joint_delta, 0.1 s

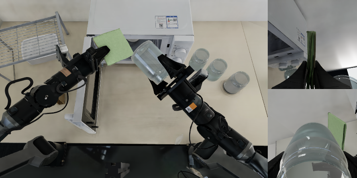R joints 43 41 -29 6 -19 103, 212 -104 396, 73 66 17, -10 34 -93, 74. L joints -41 62 -49 -45 2 -26, 284 55 372, 74 -65 -18, -9 -36 93, 8. Camera -47 -48 866, 38 2 -93, 1 -100 -2

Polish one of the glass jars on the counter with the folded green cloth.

R508504505483444512459 L393516522346377610492
